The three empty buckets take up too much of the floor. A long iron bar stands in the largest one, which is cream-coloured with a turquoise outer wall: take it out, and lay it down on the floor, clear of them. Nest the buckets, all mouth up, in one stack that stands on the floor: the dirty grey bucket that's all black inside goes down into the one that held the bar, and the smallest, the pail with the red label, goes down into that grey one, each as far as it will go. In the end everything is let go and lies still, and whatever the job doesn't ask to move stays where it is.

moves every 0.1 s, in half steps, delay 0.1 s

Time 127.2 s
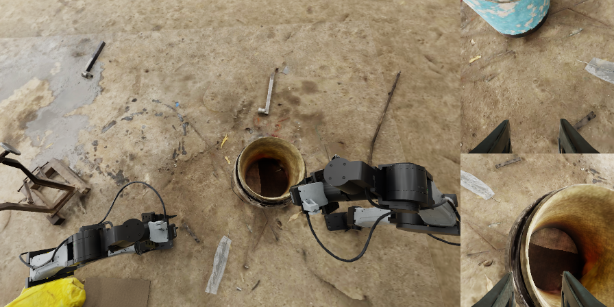C569 R533652275436577504476475594035 L440683257561575528516523404035

hold
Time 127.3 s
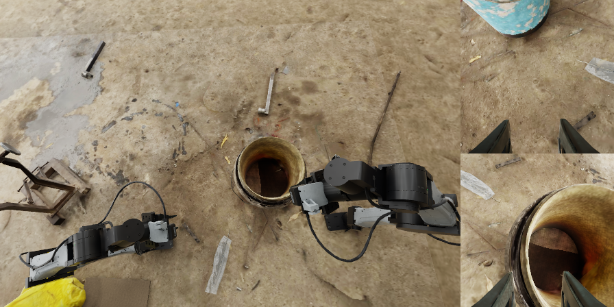C569 R533652275436577504476475594035 L440683257561575528516523404035

done
